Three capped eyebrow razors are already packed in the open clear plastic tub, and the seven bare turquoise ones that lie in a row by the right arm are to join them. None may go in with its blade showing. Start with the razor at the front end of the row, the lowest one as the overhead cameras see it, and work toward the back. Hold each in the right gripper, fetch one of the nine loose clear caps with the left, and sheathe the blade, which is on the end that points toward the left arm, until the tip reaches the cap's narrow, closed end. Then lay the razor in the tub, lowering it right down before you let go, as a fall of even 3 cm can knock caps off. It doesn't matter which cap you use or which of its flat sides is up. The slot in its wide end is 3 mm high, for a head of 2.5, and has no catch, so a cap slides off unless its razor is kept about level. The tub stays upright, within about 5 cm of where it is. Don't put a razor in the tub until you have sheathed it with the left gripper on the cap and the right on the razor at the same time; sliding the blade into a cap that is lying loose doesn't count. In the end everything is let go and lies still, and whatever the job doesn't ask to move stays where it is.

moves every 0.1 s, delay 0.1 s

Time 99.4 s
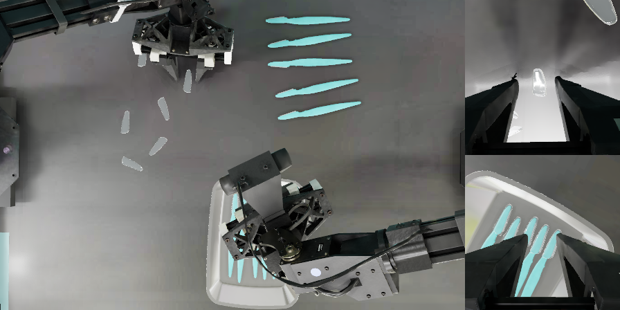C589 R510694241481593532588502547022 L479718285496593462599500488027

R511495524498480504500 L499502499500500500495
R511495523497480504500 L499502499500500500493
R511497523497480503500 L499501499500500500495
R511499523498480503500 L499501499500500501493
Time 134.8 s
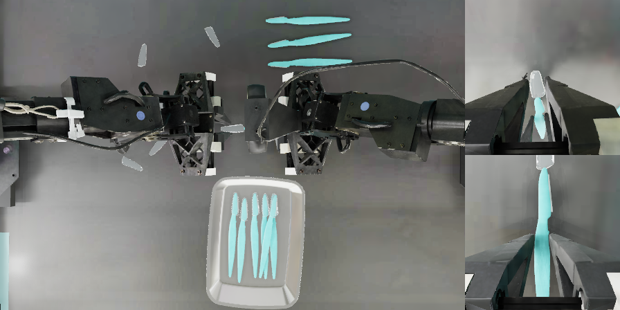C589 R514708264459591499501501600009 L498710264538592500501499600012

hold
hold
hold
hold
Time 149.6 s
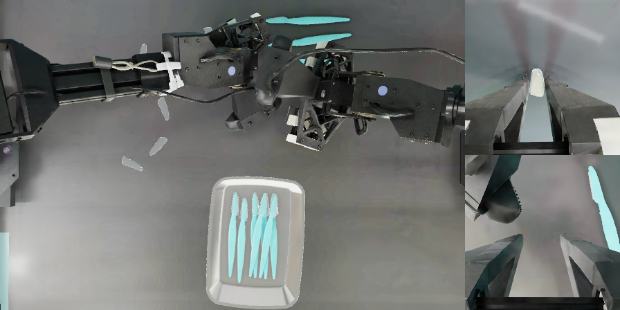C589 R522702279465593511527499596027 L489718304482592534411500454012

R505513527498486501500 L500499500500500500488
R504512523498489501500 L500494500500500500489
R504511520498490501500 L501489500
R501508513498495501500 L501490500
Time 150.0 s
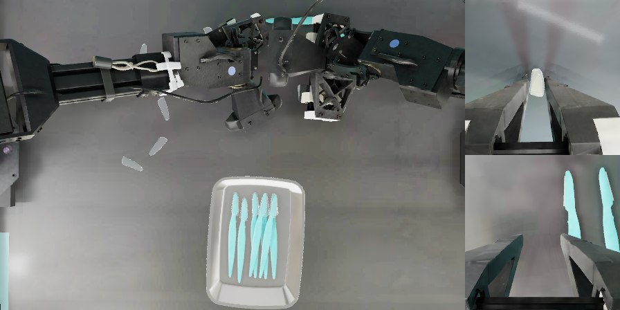C589 R525706287464593503507499600027 L488718304481592533412499453012

R499505511498497501500 L503486497500505499490
R498504510499497501500 L505483495500509498490
R497503511499497501500 L505480494501510498490
R496502510 L505481495501509498490
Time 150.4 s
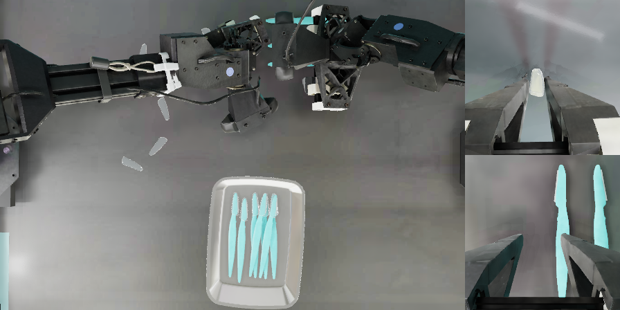C589 R526708289464593500501501600027 L488716303482592534409497459012

R496501509499499501500 L505485493501510498490
R496501509499498501500 L505488493501511498490
R496501510500498502500 L505489493500511497490
R496501508 L504490494500510498490
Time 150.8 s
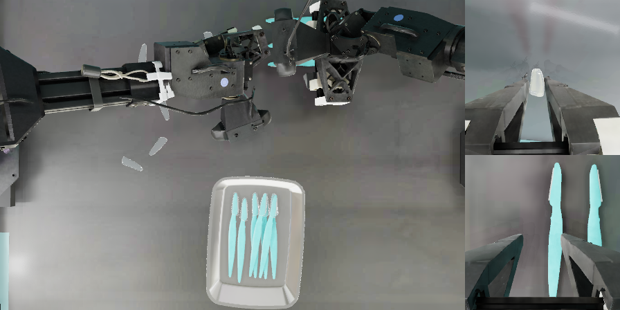C589 R527708290465593498497501600027 L489715300486592536405497470012

R495500506 L504489495501508498490
R496500505 L504490497501505498490
R496499505 L504490498501503498490
R497499504 L503490500501502498490
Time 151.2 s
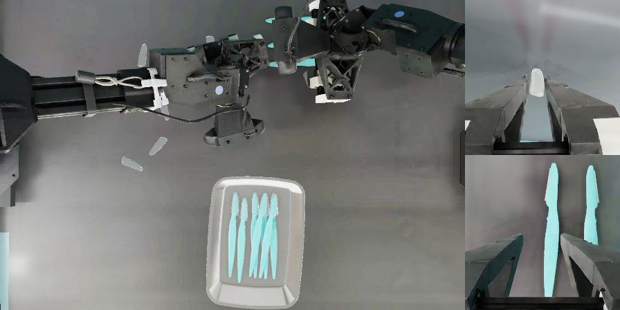C589 R526709291464593498497501600027 L489715299488592536403497475012

R498500503 L503490501
R498500501 L503490501
L503490500
L502493500
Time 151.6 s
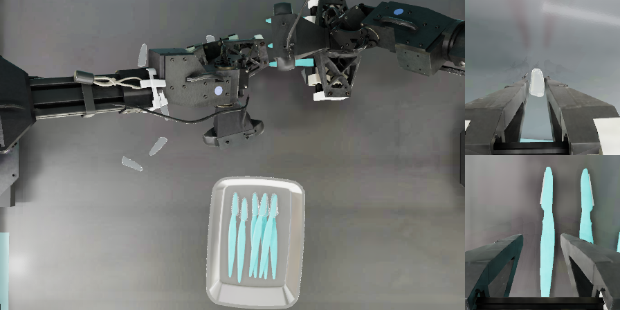C589 R526709292463593498498501600027 L490713299489592537403498476012

L502496500
hold
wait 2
R500506500 L501499498500503499490
R500513500 L501500496500505500490
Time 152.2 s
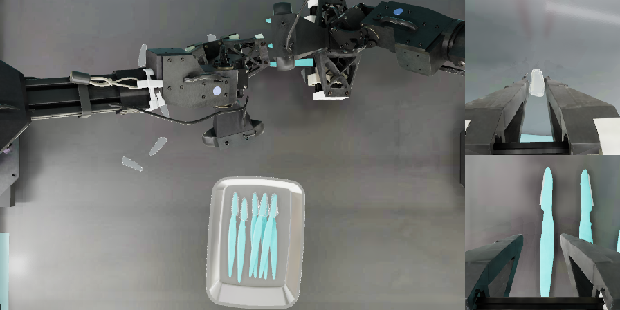C589 R526709292463593498498501600027 L490712299490592537403499477012

R500515500 L501499492500510500490
R502515499 L502499489500514500490
R504514498 L503499486500518500490
R506513498 L502500485500520500490
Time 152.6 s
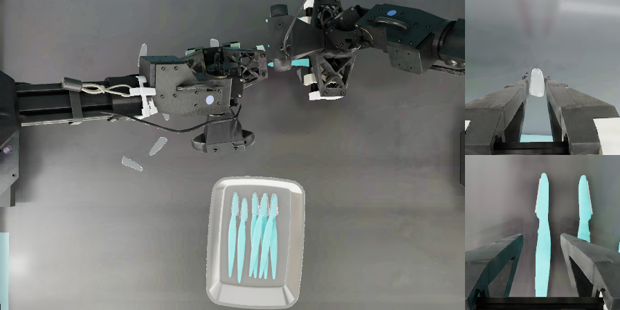C589 R524713293462592499497500600027 L491712296497592538400499494012

R506511497 L502500484500521500490
R505509497 L503500484500521500490
R505508497 L502501484500521500490
R506507497 L502501484500521500490
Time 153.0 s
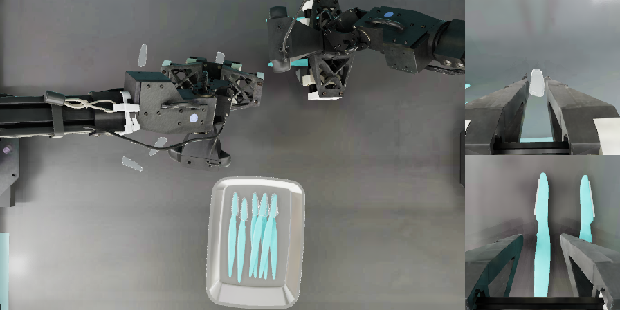C589 R524715293462592499498500600027 L493711290507592538402499521012

R506506497 L502500484499521500490
R506505497 L502501484499521500490
R506505497499500498495 L502502484499521500490
R506505497499500498495 L502502483500520500490
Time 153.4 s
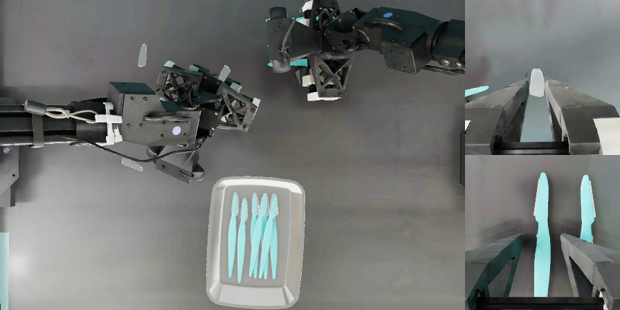C589 R524715293462592499498500600026 L495710284518592534412499547012

R506504497499500498492 L502502483500520500490
R505503497499500498495 L501503483499521501490
R504502498499500499493 L501503483499521501490
R503501498499500499495 L501503484499520500490
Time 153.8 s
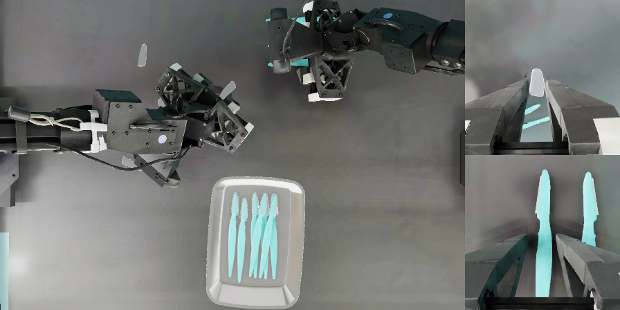C589 R525716292462593498497501600017 L496710278526592529428499570012

R503502498499500499491 L501503483499520500490
R503502498499500499493 L501504482499520500490
R502501498500500499489 L501504483499520501490
R502501497500500499491 L501504482499520501490
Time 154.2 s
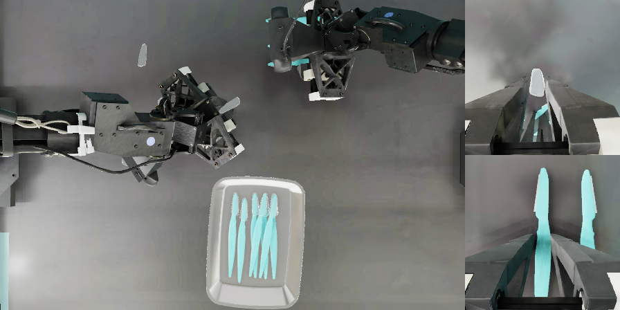C589 R525716293462593499498501600009 L497709272533592521450499587012

R501497497500499499492 L501504482499519501490
R501495498500499500492 L501504483499518501490
R500495498500500500492 L501504489499512501490
R499492499 L500504492499508501490
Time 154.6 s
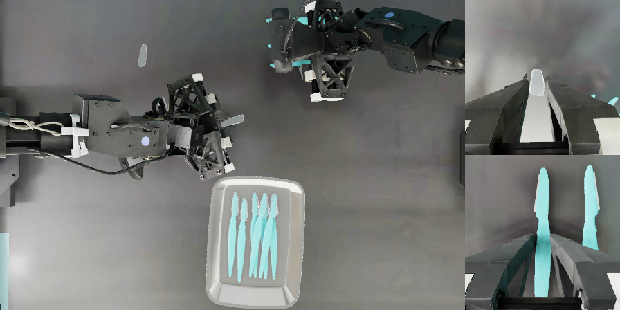C589 R526716292464593498498501600009 L499709266537592513472498596012

R498488500 L499505494499506501490
R497485501 L499505494499506501490
R495483501 L499505494499506501490
R494484502501500503492 L499505496499504501490
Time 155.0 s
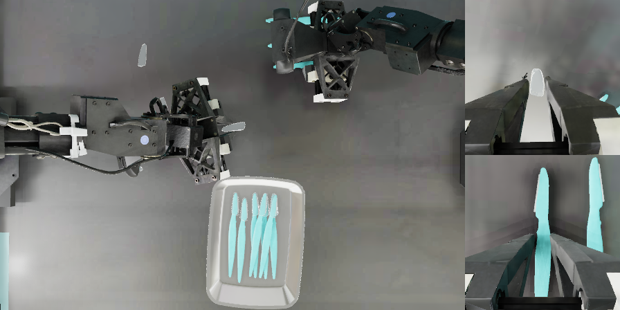C589 R527715291466594497498503600009 L499709264538592509481498598012

R493484502501500503492 L499505496499504501490
R492483503502500503492 L499505495499505501490
R492484504502500503492 L499505497499503501490
R491486504502500504492 L499504499
